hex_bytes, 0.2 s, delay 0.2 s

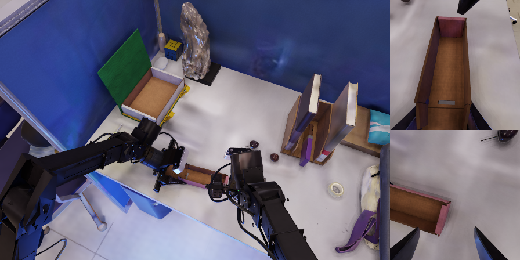R 104 685 232, -9 90 42, 100 10 0, 68. L -31 737 280, 79 58 -21, -26 0 -97, 49. Camera 747, 0 86 51, 100 0 0

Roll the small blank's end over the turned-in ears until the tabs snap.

7F981680491489068E39B7FF8158157EC8037FA8E0
